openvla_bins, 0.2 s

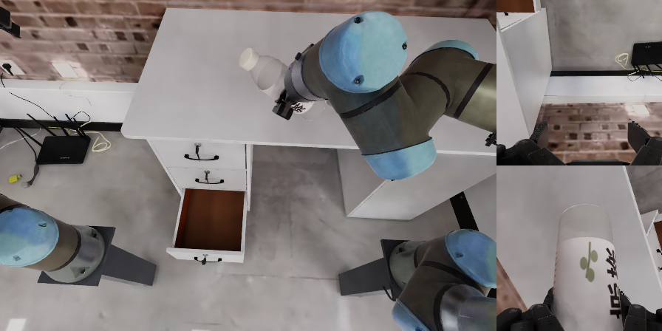R 84 -169 558, -12 -18 98, -44 89 11, 64. L -532 -283 539, 1 0 100, -100 -3 1, 88. Camera 560, 0 -49 -87

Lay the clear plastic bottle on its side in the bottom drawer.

93 155 126 118 131 95 69 128 128 128 128 128 128 255
